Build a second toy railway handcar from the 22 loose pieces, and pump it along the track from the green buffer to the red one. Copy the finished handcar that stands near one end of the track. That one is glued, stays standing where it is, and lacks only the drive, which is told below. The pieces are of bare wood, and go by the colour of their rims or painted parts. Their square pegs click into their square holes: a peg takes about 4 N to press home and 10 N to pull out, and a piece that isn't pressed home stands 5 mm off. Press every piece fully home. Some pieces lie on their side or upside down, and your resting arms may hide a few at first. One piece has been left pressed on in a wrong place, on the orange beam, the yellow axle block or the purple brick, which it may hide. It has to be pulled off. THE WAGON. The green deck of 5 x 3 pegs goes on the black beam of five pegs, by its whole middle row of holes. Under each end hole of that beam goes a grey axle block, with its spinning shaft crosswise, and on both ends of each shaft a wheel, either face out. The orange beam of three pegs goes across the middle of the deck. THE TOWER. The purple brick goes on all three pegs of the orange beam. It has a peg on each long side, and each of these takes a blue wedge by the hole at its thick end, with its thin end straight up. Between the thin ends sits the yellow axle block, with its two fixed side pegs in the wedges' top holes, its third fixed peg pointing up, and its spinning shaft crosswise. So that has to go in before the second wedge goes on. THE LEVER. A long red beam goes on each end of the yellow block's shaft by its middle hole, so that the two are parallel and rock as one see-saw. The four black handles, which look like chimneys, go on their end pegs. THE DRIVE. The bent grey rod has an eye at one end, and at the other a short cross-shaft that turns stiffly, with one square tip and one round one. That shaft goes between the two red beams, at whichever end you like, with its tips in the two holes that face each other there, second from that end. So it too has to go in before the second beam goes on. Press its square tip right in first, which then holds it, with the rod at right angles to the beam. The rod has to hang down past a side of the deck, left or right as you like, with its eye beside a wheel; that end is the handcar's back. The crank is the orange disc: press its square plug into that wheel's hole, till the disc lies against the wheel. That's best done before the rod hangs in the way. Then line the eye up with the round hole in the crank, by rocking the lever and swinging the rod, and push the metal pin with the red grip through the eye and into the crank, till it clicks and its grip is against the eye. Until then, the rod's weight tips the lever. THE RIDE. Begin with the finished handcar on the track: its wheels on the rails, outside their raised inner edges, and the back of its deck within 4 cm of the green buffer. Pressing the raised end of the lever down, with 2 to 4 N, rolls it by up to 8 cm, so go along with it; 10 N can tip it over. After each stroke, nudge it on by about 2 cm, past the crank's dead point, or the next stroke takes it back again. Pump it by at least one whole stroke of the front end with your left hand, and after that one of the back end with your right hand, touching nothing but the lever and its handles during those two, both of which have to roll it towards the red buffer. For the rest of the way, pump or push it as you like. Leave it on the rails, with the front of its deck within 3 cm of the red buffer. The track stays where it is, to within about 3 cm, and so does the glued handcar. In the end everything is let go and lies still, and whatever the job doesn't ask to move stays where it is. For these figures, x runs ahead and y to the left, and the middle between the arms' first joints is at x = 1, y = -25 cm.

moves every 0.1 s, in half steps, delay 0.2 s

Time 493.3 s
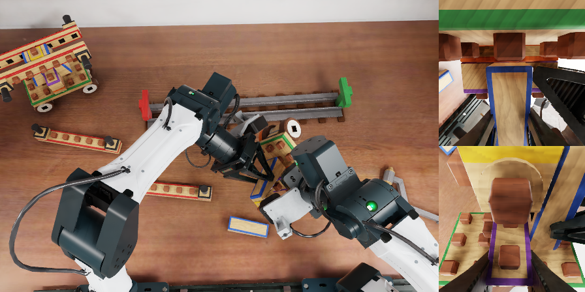C569 R537675300478586545437452561031 L525675299575551457554416495031

R500502494
R500502494
R500502494
R498502493
R499502496 L501498504
R499502496 L500498506
R499502496 L500498506
R499502496 L500498506502498501514
R499502496 L500498506502498501514
R499502496 L500498506502498501512
R514504507503504492490
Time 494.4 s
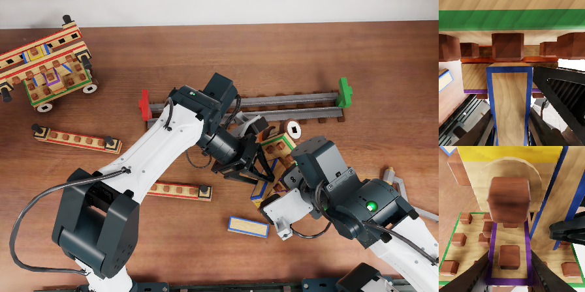C569 R535675298474587543437451560031 L525675299575551458554416495043

R524506515505508487490
R526506517505510487490
R550516515500508477490
R570528512493504466490
R593510524480510466490
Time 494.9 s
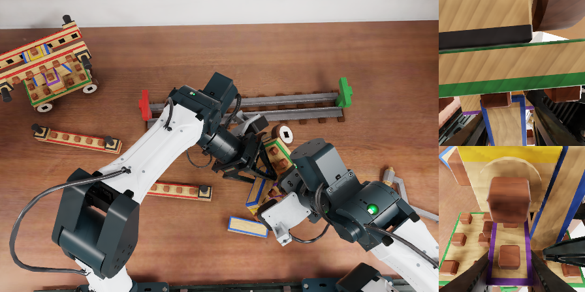C569 R535675297474587541436452561031 L525675299575552458555417495043

R601484539474516470490
R594446554479532488490
R581428558486544504490
R578428548491558514490
R575434541493566521490
